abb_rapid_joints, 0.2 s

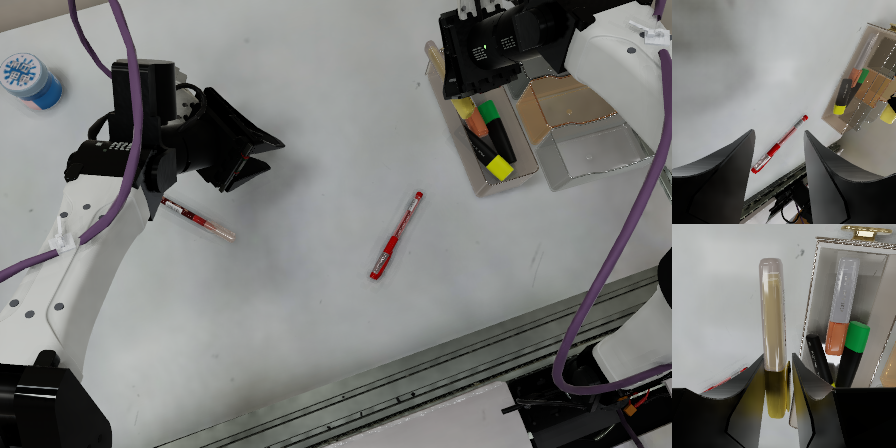R joints 0 107 89 -45 -11 1, 426 -267 121, 44 19 -88, 8 -98 -17, 19. L joints -25 123 96 -28 27 -55, 430 2 96, 29 -62 -73, 27 -68 68, 39. Camera 142 4 753, 24 -9 -97, -34 -94 0
T_ROB_R: MoveAbsJ [0.5,107.4,89.2,-45.2,-11.2,0.9], vmax, fine, tool0;
T_ROB_R: g_MoveTo 19.0;
T_ROB_L: MoveAbsJ [-25.4,123.1,96.3,-27.7,27.0,-55.2], vmax, fine, tool0;
T_ROB_L: g_MoveTo 38.5;

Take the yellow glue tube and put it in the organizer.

T_ROB_R: MoveAbsJ [-4.1,109.4,91.5,-48.7,-8.8,-9.1], vmax, fine, tool0;
T_ROB_R: g_MoveTo 0.0;
T_ROB_L: MoveAbsJ [-22.8,120.8,99.9,-40.9,17.5,-53.0], vmax, fine, tool0;
T_ROB_L: g_MoveTo 38.3;
